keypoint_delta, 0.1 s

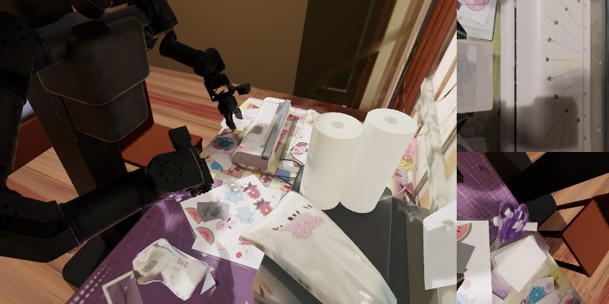R -125 605 561, -24 82 52, 91 0 42, 89. L 34 719 1047, 42 89 -15, -35 0 -94, 76. Camera 754, 0 65 76, 100 1 0

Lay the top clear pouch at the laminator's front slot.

R500500500496500498504500502 L505519497503499510496499490
